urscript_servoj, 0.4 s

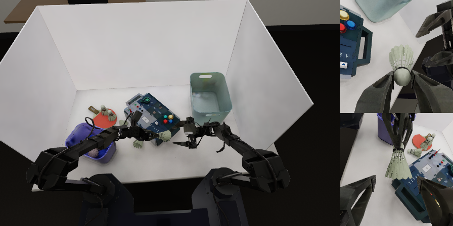R joints 10 -20 59 77 55 -141, 221 -71 237, 16 85 -50, 96 -1 29, 70. L joints -24 -12 55 -88 45 74, 229 28 232, 15 -85 -50, -60 -48 64, 24. Camera -186 -22 1054, 55 -3 -83, -6 -100 0
servoj([0.1778, -0.3415, 1.0321, 1.3469, 0.9541, -2.4637]) # right
rq_move(3) # right
servoj([-0.4113, -0.2086, 0.9580, -1.5385, 0.7879, 1.2888]) # left
rq_move(167) # left

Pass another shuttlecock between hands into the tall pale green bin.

rq_move(1) # right
servoj([-0.4348, -0.2008, 0.9632, -1.5546, 0.7774, 1.2870]) # left
rq_move(223) # left
